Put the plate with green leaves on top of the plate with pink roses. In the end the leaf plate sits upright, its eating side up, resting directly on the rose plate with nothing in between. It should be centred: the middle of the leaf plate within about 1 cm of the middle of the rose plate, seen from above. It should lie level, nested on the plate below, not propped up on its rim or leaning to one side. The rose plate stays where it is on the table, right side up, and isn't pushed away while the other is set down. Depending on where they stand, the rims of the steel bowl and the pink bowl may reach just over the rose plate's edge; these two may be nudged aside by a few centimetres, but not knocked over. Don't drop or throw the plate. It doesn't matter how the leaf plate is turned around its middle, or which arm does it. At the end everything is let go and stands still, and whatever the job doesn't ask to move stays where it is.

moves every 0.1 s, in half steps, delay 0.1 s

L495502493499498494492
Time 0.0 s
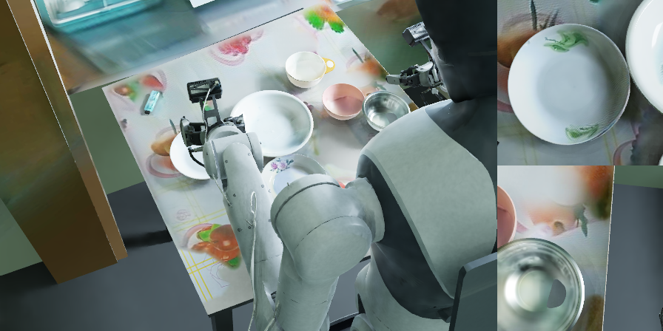C556 R591773506460560569587501550121e647766397 L476768461478559577596502526121e515762344

L488506488498496486492
L479508481498494478482
L474510478498494476487
L467514471497492470474
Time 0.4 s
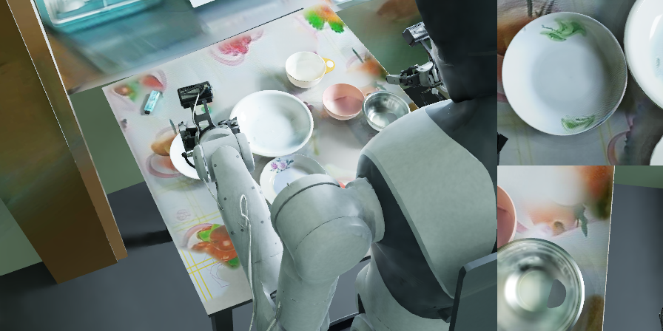C556 R591773506460560569587501550121e647766397 L473769457484563576595489529102e514762345

L464514467496490464480
L460516464496488460469e467496499
L458516464496488460479e456492491
L455520461494490462470
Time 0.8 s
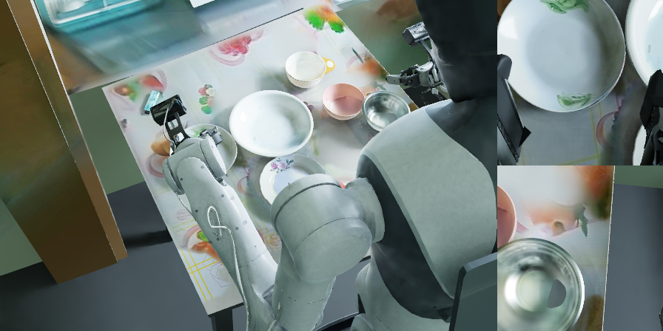C556 R591773506460560569587501550121e647766397 L467773450498568573586464535067e510762346

L458520464496488462480
L458522466496488462470e455486483
L458522466496488462479e443482475
L457532462492490463487
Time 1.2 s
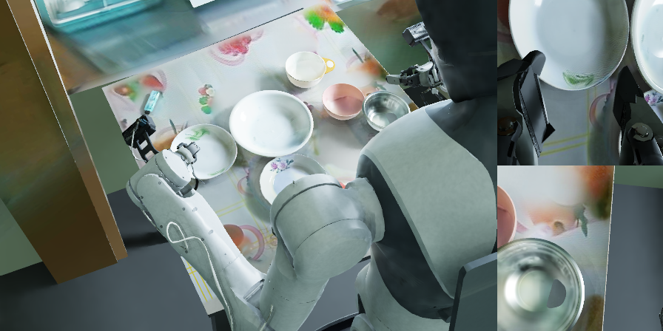C556 R591773506460560569587501550121e647766397 L459777444512568572570443542030e503760344

L464536465494490461500
L466536477496490460500e458484491
L469540485496488462500e453480485
L480546491493492467500
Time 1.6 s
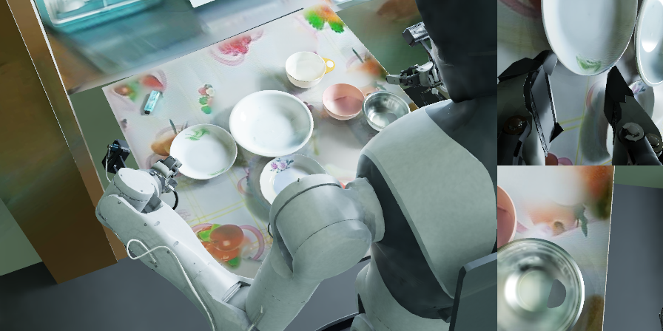C556 R591773506460560569587501550121e647766397 L453784439526565571549427549028e495757343

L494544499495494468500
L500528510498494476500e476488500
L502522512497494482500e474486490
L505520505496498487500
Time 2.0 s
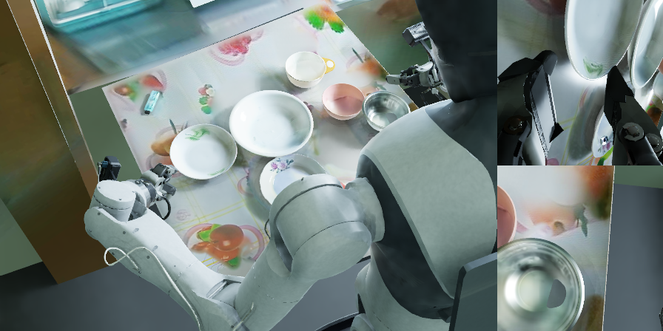C556 R591773506460560569587501550121e647766397 L452790440535561571533421552028e490755343

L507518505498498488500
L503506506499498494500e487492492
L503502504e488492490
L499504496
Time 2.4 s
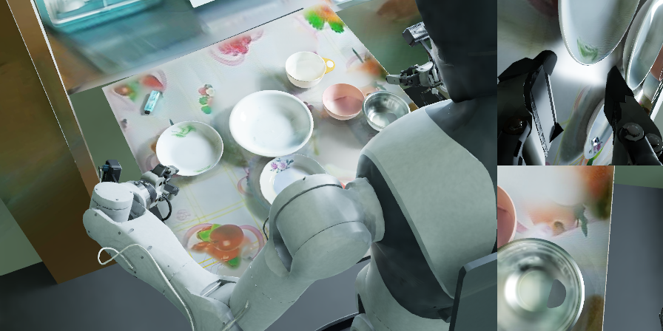C556 R591773506460560569587501550121e647766397 L453792441537560571528420553028e488754343

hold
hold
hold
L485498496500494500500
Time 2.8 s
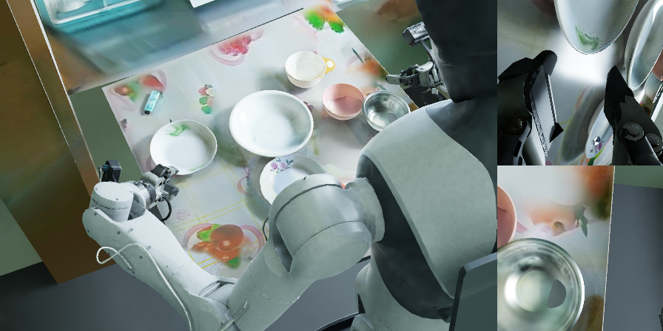C556 R591773506460560569587501550121e647766397 L453792441537560571528420553028e487753342

L471494495500486500500
L459494495500480500500
L459496497500480500500e486486476
L472504503500484500500e486486478
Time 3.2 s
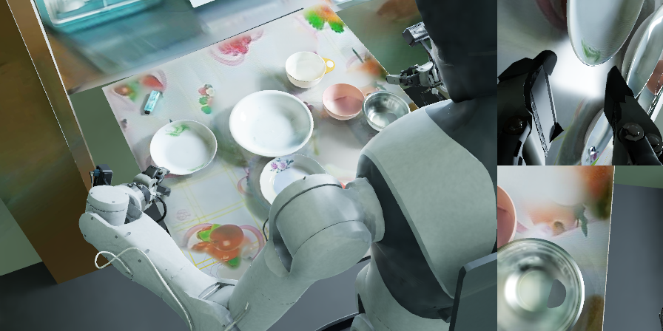C556 R591773506460560569587501550121e647766397 L446791440528560575521420556028e487753341

L485516505498490500500
L497512507
L501504504
hold
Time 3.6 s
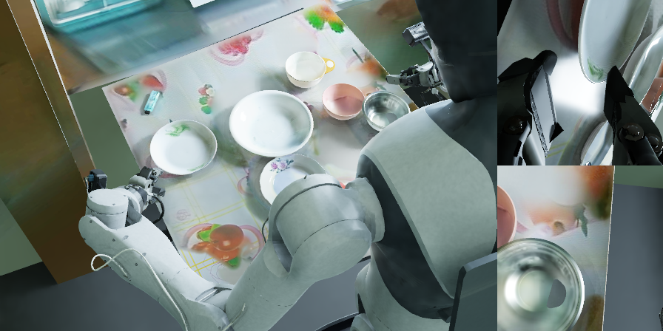C556 R591773506460560569587501550121e647766397 L444793441525561575519421558028e486752339

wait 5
L510510511
L520518521
L527528532
L528532538
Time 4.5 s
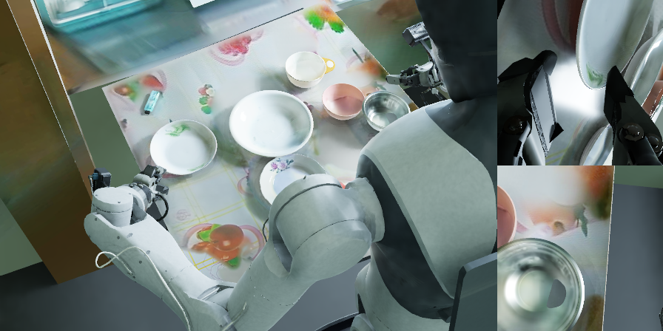C556 R591773506460560569587501550121e647766397 L447797445524561576518420558028e488754342

L524528535
L519522529
L510516523
L509514519
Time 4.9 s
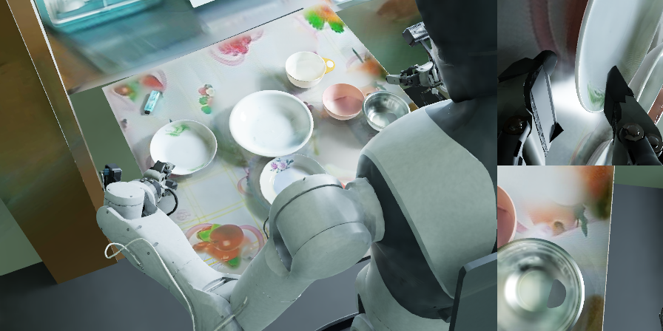C556 R591773506460560569587501550121e647766397 L450801450525561576518420558028e489755345

L506510513
L506508509
L503504506
hold
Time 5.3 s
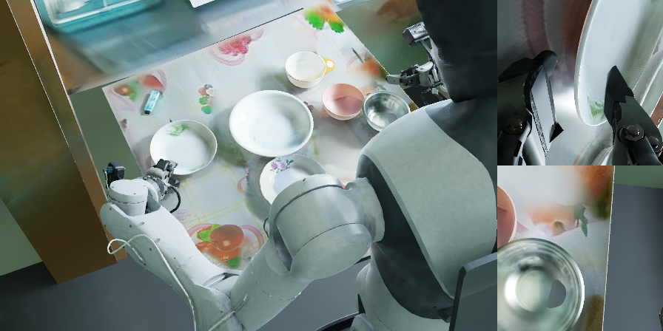C556 R591773506460560569587501550121e647766397 L450803452525560576518420558028e489755347

hold
hold
hold
L500500500500500500473
L500500500500500500472
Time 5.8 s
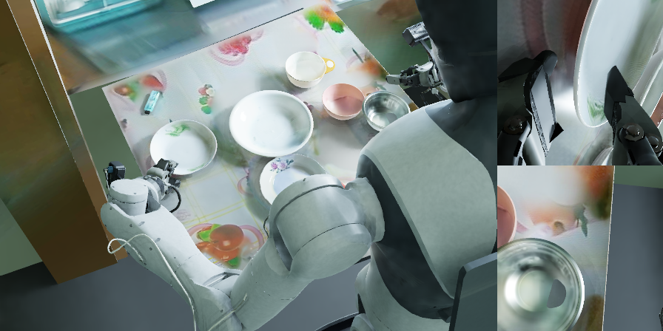C556 R591773506460560569587501550121e647766397 L451803452525560576518420558016e489755347

L500500500500500500484
hold
hold
hold
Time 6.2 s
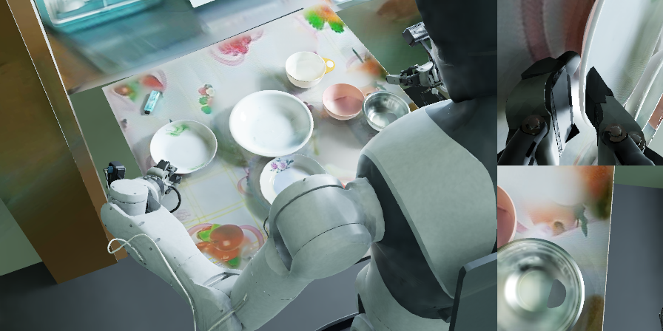C556 R591773506460560569587501550121e647766397 L451803452525560576519420558003e489755347

L506486497
L510472496
L515454493
L519444491
L532430485502502502498
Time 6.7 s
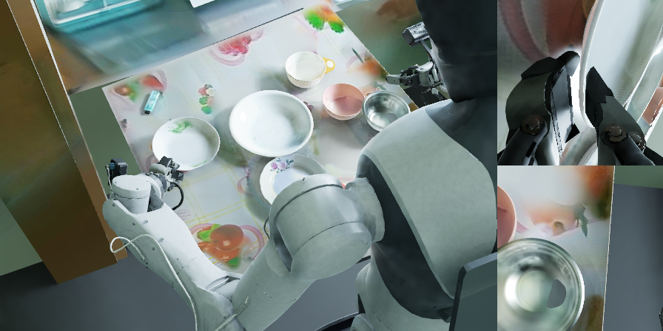C556 R591773506460560569587501550121e647766397 L454794451525561575518421558003e491755342

L543420479502506502498
L570428468502508502498
L588442457502508502498
L609470450500508500498
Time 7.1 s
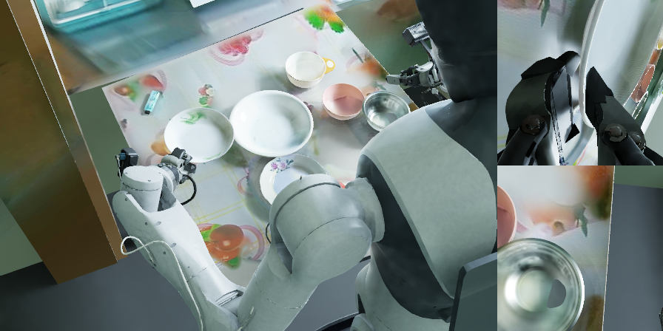C556 R591773506460560569587501550121e647766397 L469782444528560575522420556003e497755333

L613488447500508498498
L615498447500508498498
L615500447500508500498
L617500447500510500498e567474428
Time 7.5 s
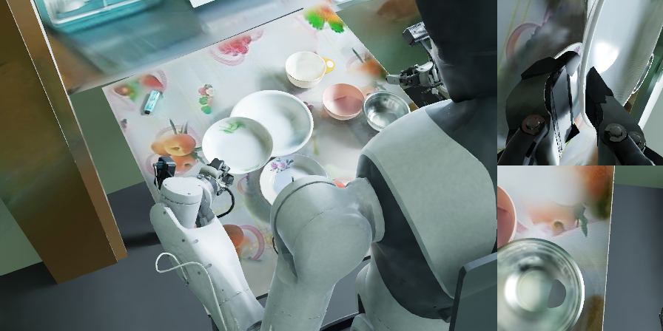C556 R591773506460560569587501550121e647766397 L489781436531560573524420555003e508754321

L617500447500510498498e568468430
L604500453500508498498
L591498459500506498498
L572498468
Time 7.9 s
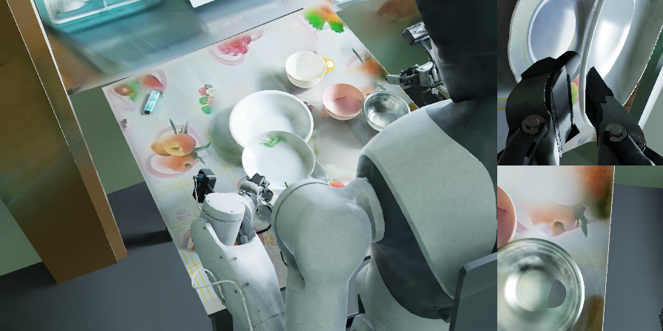C556 R591773506460560569587501550121e647766397 L509781427535560571527420554003e520748310

L561498474500504500498
L545498478
L538498482500504498498
L521498491
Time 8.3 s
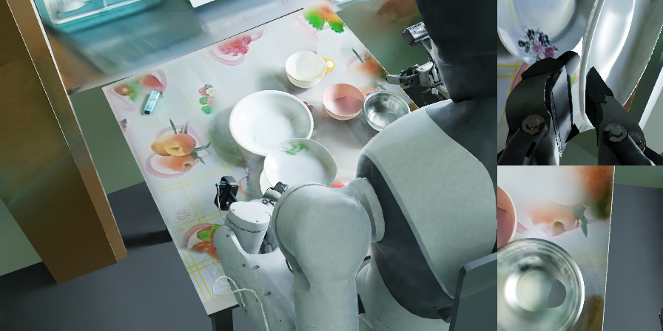C556 R591773506460560569587501550121e647766397 L518781422537561571528420554003e526744305

L508498497
hold
hold
L497512505
L491528509
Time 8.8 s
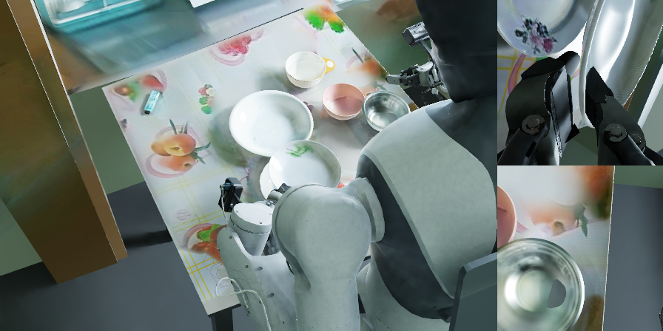C556 R591773506460560569587501550121e647766397 L519782422538560570528420553003e527744305

L488546512
L488556514
L491554509
L495546507
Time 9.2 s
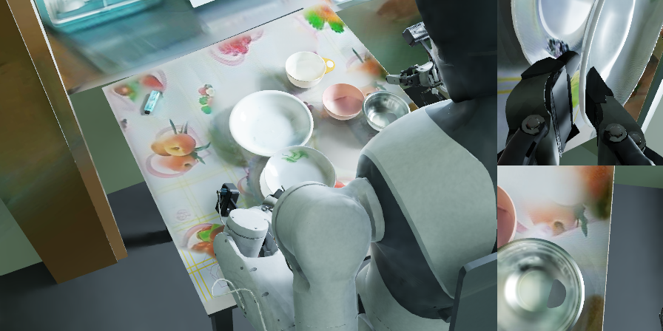C556 R591773506460560569587501550121e647766397 L517792424537560570528420553003e526746307

L497534505
L499528504
L499520504
L500514502
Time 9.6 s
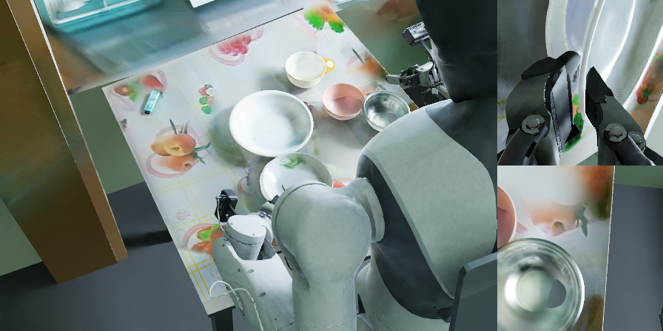C556 R591773506460560569587501550121e647766397 L516798425538561570528420554003e525747309

L500510502
L500508502
L499506506
L498504511
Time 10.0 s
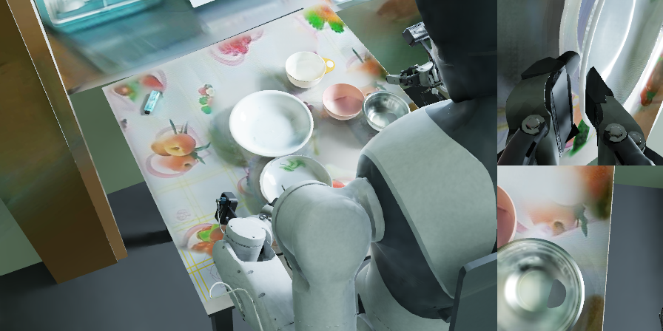C556 R591773506460560569587501550121e647766397 L516800425538561570528420554003e525748310

L496502513
L496500513
L496500513
L496502513
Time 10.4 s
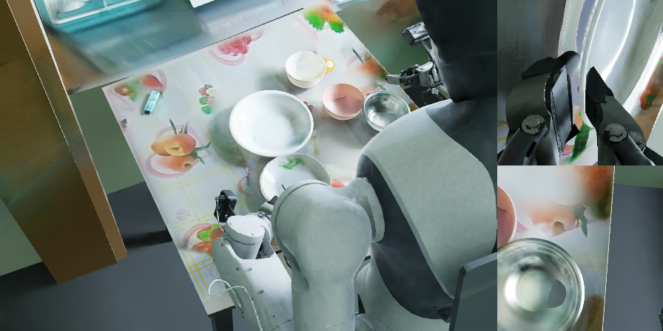C556 R591773506460560569587501550121e647766397 L516801427537560570528420554003e525749311

L497500509
L499498504
hold
hold
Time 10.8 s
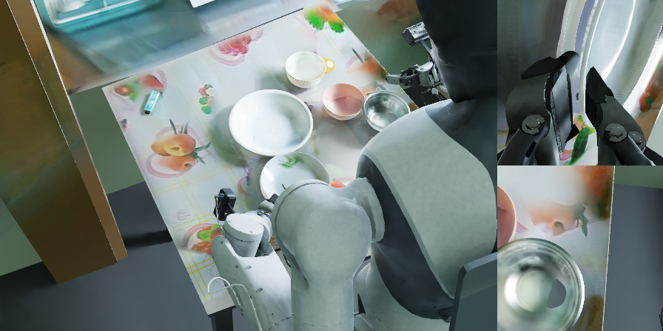C556 R591773506460560569587501550121e647766397 L515801428538560570528420554003e524750312

L500498502500500502518
L500498502500500502518
L500500500500500500514
hold
hold
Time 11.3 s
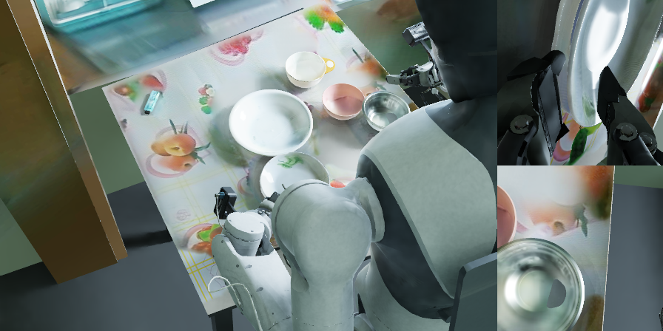C556 R591773506460560569587501550121e647766397 L515801429537560571528420553019e524750312

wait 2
L494496491
L491490483
L486478476
L486472474
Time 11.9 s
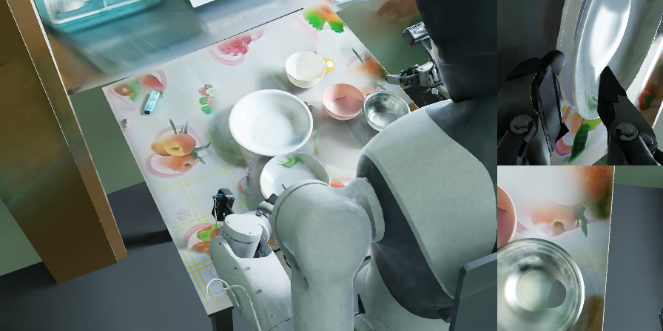C556 R591773506460560569587501550121e647766397 L514799426538560570528420553020e524748310

L477462469500500500512
L473454468498500500512
L468450475498500502526
L469448481500500502520
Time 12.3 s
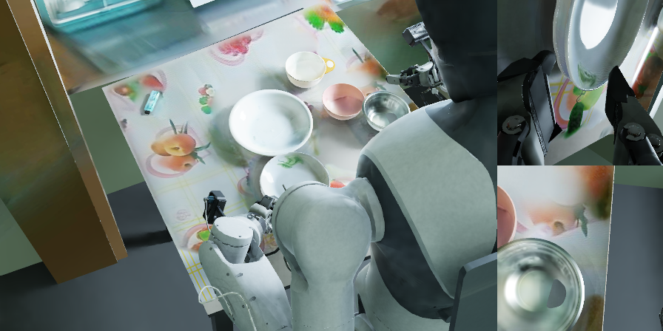C556 R591773506460560569587501550121e647766397 L509790420538561570528421554037e523745306

L471454486502500502523
L476462492500500500513
L487480496500500500507
L496490501
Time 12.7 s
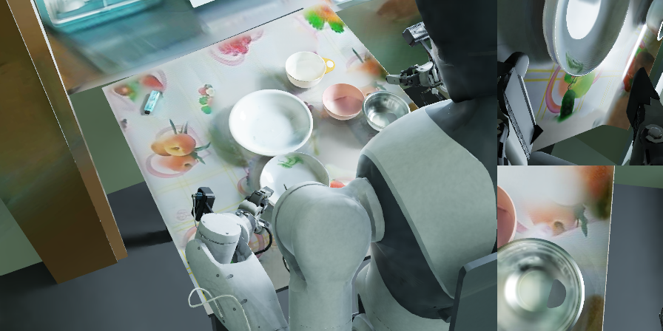C556 R591773506460560569587501550121e647766397 L504783418538561570528421554060e521744305

L500496502
hold
hold
hold
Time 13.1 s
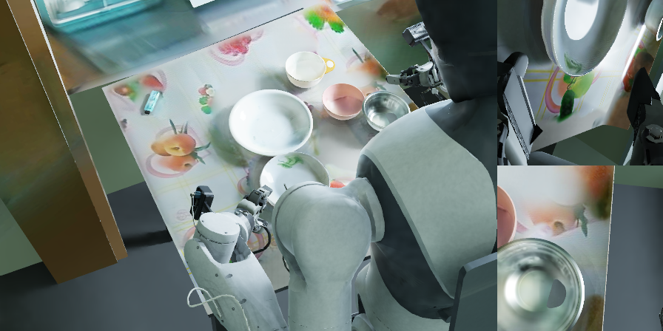C556 R591773506460560569587501550121e647766397 L504783418538561570529420554060e520744305

hold
hold
hold
hold
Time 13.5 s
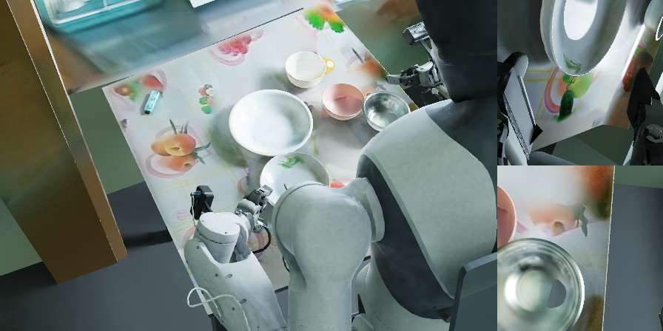C556 R591773506460560569587501550121e647766397 L504783418538561570529420553060e520744305

hold
hold
hold
hold
